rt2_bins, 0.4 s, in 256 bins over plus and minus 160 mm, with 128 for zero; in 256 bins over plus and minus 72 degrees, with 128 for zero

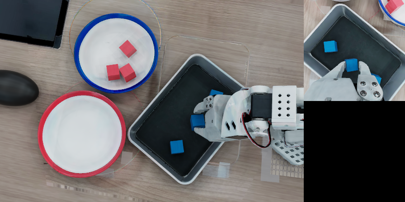R 154 12 34, 38 7 -92, 18 -98 0, 21. Camera 211 122 666, 4 -19 -98, -98 -19 0

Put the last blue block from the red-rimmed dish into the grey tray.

0 129 128 125 128 128 128 235
